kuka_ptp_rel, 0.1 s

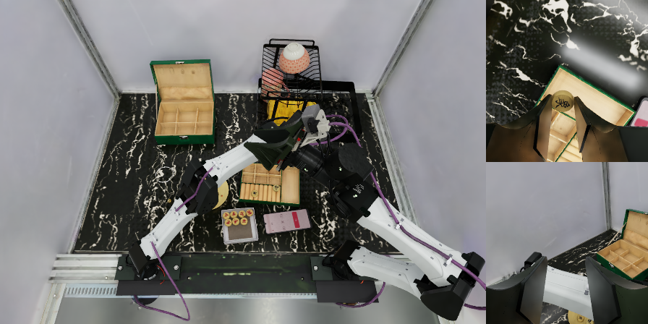R joints 46 54 54 16 -14 17, 204 -25 427, 48 83 27, 87 -43 -22, 45. L joints -54 143 139 -50 7 8, 342 -178 100, 25 -53 -81, -90 -44 1, 25. Camera -163 -6 950, 51 1 -86, 0 -100 -1

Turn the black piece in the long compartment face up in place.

R: GRIP(45.2)
L: PTP_REL {A1 0.04, A2 -0.50, A3 -1.52, A4 1.34, A5 0.16, A6 0.08}
L: GRIP(14.1)
